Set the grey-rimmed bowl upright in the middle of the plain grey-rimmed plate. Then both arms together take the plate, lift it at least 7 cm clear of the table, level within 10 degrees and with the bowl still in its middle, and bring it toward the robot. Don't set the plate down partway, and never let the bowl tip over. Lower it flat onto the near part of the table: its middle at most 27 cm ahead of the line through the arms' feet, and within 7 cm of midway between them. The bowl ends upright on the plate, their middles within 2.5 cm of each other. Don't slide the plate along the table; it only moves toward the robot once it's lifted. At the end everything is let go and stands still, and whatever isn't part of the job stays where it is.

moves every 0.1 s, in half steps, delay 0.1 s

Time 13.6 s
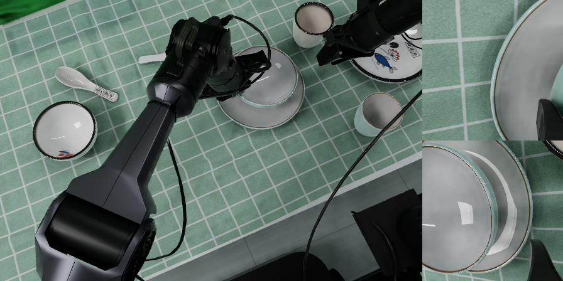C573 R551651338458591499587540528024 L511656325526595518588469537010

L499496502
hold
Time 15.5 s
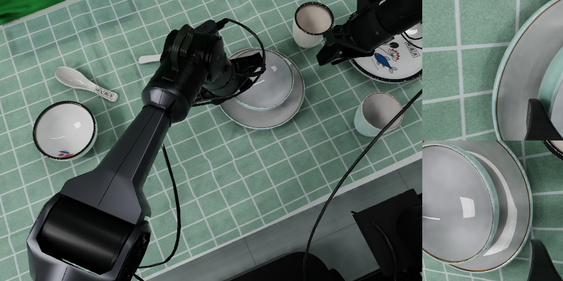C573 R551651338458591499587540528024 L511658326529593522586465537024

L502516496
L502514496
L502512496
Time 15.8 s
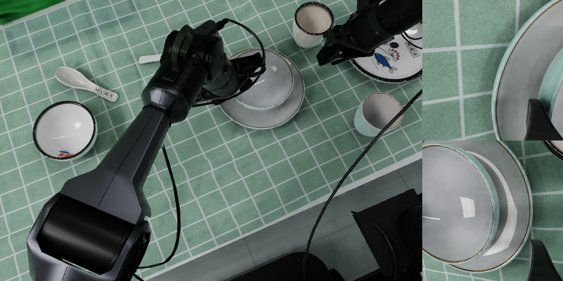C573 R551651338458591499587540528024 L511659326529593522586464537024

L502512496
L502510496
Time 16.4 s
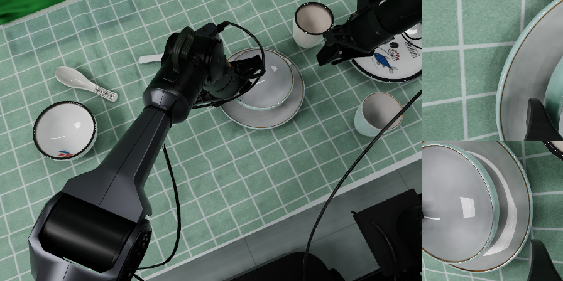C573 R551651338458591499587541528024 L511660325529593521586465537024

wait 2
R493508501 L493476495
R486514503 L485456489
R477524503 L456450470506498492500
R469528502 L426452455513496486500
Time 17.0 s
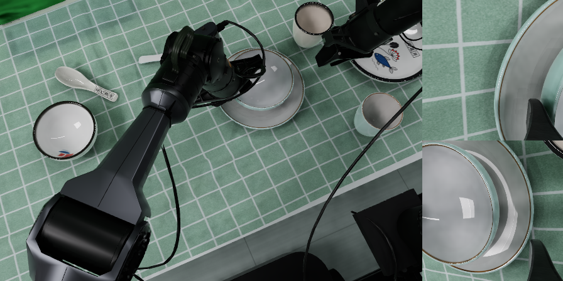C573 R550652338458591498587541528024 L510658324529593521586465536024

R469528502 L436484470514496487500
R474526500 L460512496516496489500
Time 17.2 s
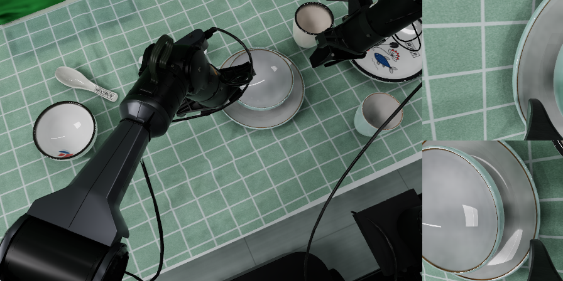C573 R547654338458591498587541529024 L503655319534591524584459536024

R484520497 L484512506511498494500
R491512496 L496502505506498496500
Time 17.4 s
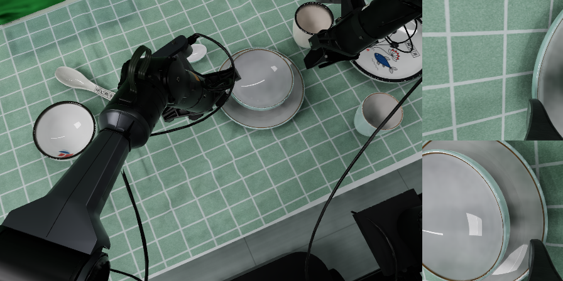C573 R546655339458591498587541529024 L502657319535590526583457536024

R495508496 L496490505
R498506495 L495488507
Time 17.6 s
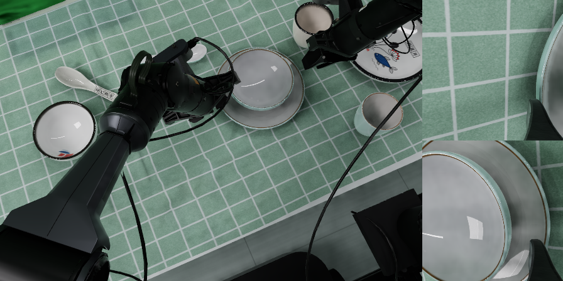C573 R546656339458591499587541528024 L502658319536589527583456535024

R498506495 L494488504
R498506495 L494488504
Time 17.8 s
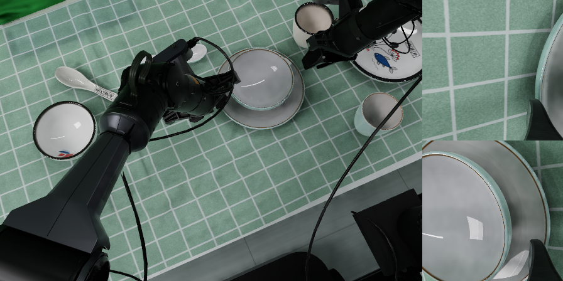C573 R546656338458591499587541528024 L502658319536589527583456535024

R497504497 L496490505
L497494503
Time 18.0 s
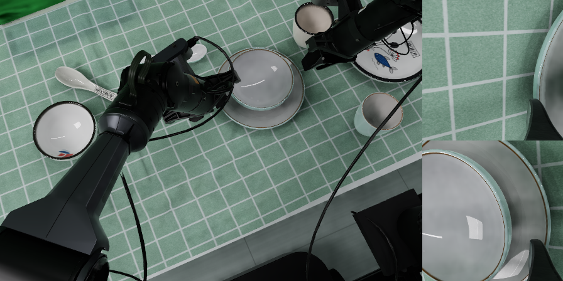C573 R545657338458591498587541528024 L502657319536589528583456535024

L497496501
hold
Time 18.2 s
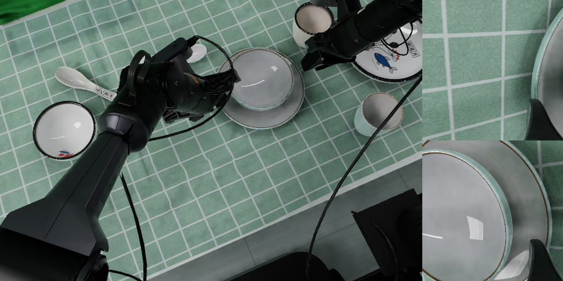C573 R545657338458591499587541528024 L502657319536589528582456535024

hold
hold
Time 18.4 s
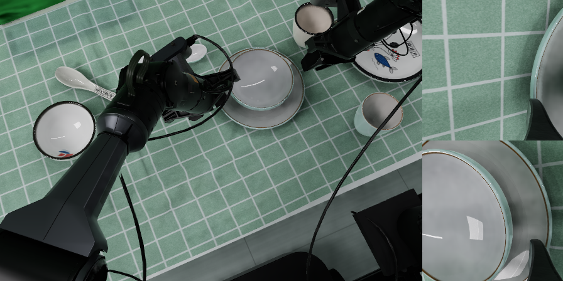C573 R545657338458591498587541528024 L502656319536589528582455535024

hold
R491518501 L506518507
R485532500 L509532510
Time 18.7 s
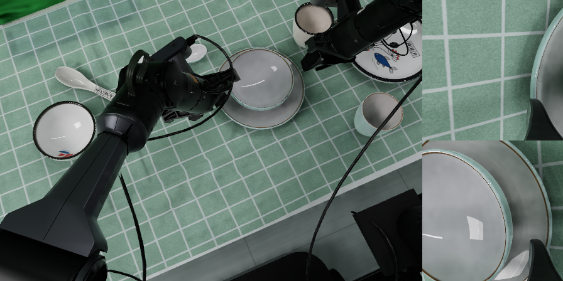C573 R545657338458591499587541528024 L502656319536589529582455535024

R482538501 L510540513
R486532503 L510542513
